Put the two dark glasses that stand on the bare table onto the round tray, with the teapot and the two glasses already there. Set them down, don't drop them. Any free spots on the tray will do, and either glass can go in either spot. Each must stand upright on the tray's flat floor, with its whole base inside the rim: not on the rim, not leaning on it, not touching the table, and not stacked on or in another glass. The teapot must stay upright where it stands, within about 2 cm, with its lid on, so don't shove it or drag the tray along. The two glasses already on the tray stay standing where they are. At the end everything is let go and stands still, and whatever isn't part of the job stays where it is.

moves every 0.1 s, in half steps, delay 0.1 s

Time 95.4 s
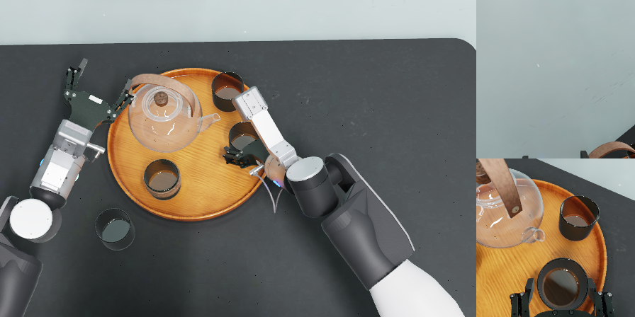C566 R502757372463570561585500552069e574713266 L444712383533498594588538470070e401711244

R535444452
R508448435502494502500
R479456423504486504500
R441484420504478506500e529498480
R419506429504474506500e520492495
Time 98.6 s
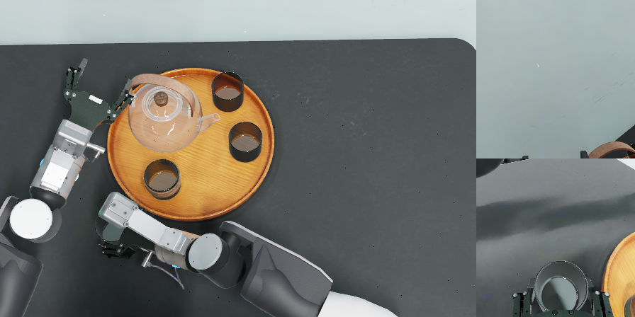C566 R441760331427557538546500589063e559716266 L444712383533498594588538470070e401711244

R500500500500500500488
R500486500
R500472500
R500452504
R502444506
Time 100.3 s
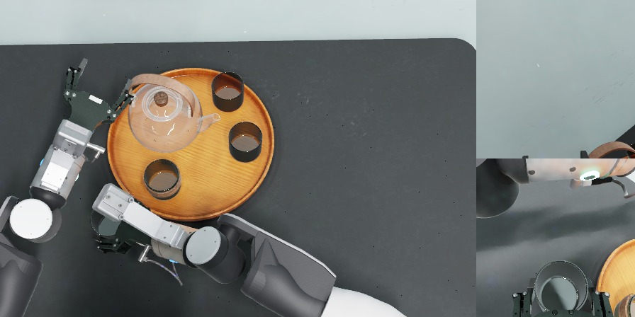C566 R442750331427557538546500589064e562715267 L444712383533498594588538470070e401711244

R581506479500512500490
R593506474500516500490
R607508481498522500490
R618506495498526500490
R610508531498526498490
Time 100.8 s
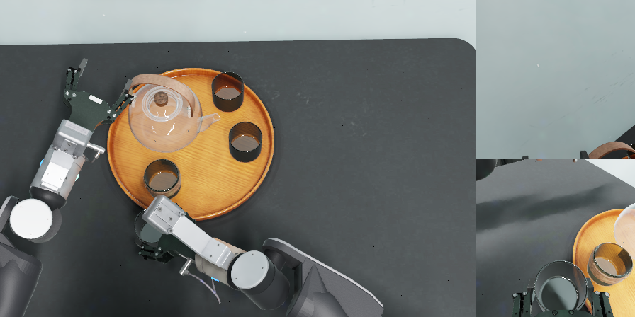C566 R460750328432556547557500582064e575717257 L444712383533498594588538470070e401711244

R596508562498526498490
R572502590500522500490
R554504601500516500490
R538510592500508500490
R527516580
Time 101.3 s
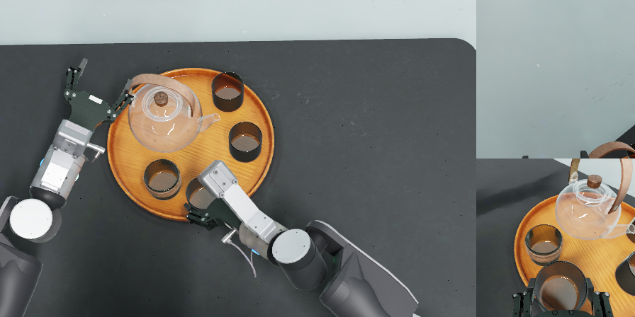C566 R483752346443557559572500569064e582716254 L444712383533498594588538470070e401711244

R515530547
R507534524
R496530502
R496520498
R494508498
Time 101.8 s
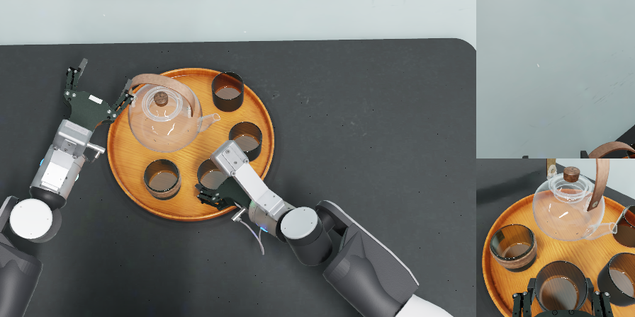C566 R486758355444557560573500568064e581714258 L444712383533498594588538470070e401711244

R494504496
R496502496
R496502496
R496502496
R496502496
R496502498
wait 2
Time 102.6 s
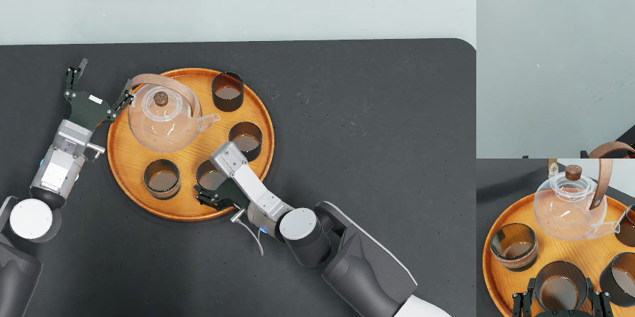C566 R486758354443557559573500569064e581714258 L444712383533498594588538470070e401711244

hold
hold
R500500500500500500514
R500500500500500500507
R500500500500500500506
hold
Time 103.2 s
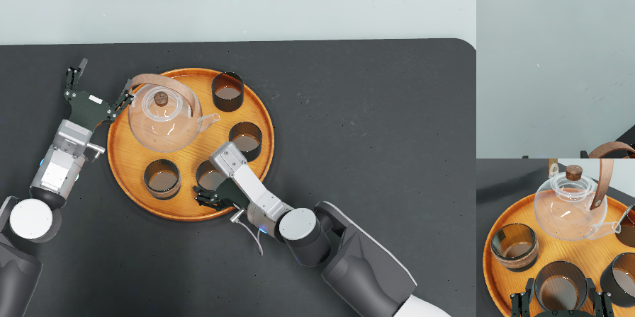C566 R486759354443557559573500569068e581714258 L444712383533498594588538470070e401711244

hold
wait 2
R509484489
R519468481
R534452472
R542444465
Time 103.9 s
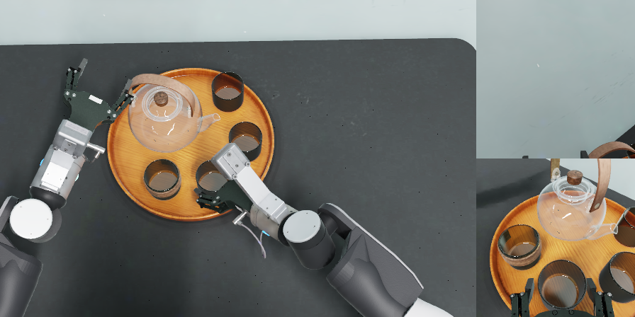C566 R487754351443557559572501569069e583714256 L444712383533498594588538470070e401711244

R544438461
R544438461
R536448468
R530458474
R519478485
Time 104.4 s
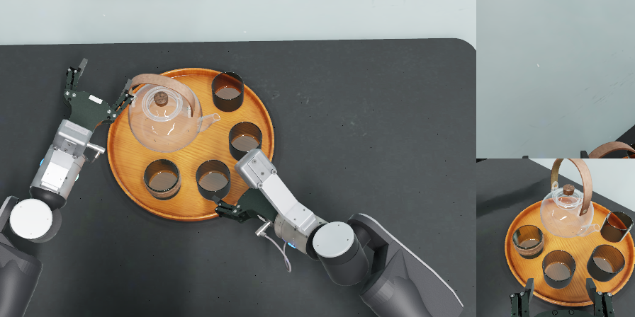C566 R496740343443557559572501569069e593711250 L444712383533498594588538470070e401711244

R510494495
R506502500
R504502500
R504502500
R504500500
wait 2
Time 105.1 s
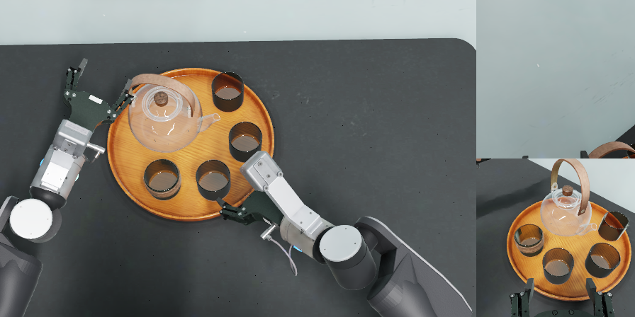C566 R498738341443557559572500569069e595710249 L444712383533498594588538470070e401711244

hold
hold
hold
hold
hold
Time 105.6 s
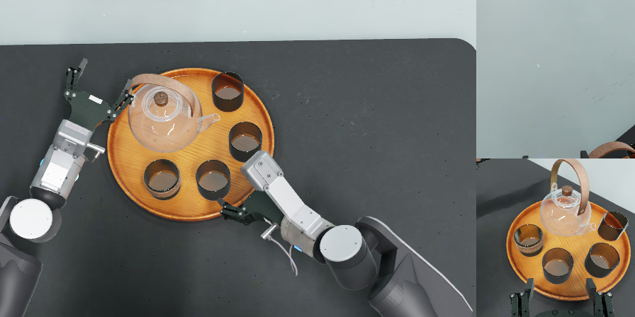C566 R498738341443557559573500569069e595710249 L444712383533498594588538470070e401711244

hold
hold
hold
hold
hold
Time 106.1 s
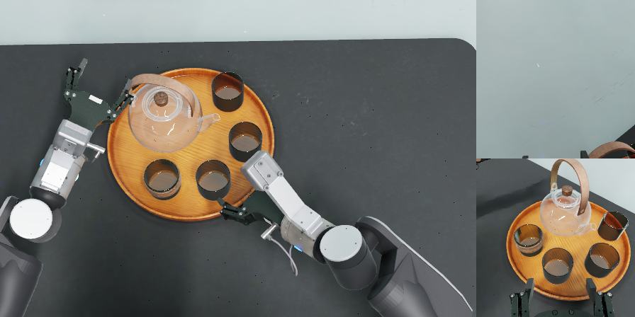C566 R498738341443557559573500569069e595710249 L444712383533498594588538470070e401711244

hold
hold
hold
hold
hold
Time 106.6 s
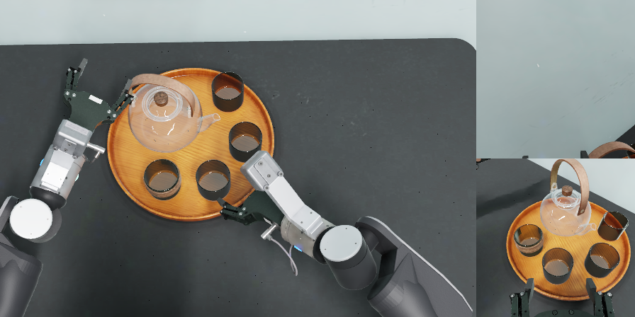C566 R498738341443557559573500569069e595710249 L444712383533498594588538470070e401711244

done
